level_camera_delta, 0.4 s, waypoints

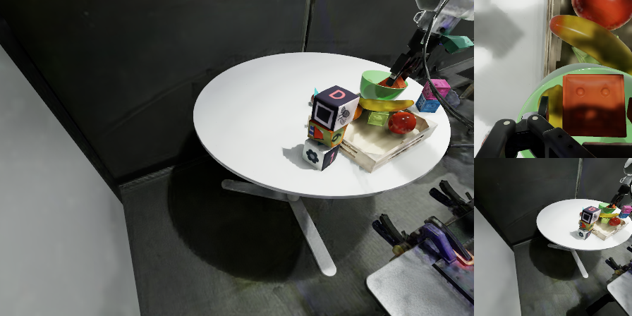R 512 438 750, -25 97 -1, -81 -21 -55, 80. Camera 571, -5 71 70, 100 8 0

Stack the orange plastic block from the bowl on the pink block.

R500499501500500500460
